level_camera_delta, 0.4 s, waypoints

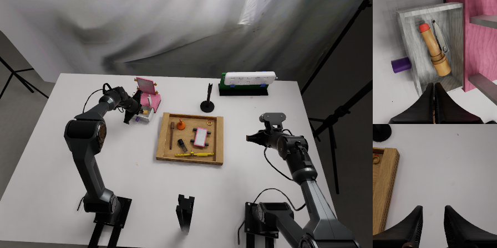R 293 716 374, -2 81 58, 100 2 1, 22. L -223 847 572, 24 93 29, 38 -36 85, 0. Camera 930, 0 86 51, 100 0 0

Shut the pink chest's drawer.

R500500500500500500501 L503509486519531524500
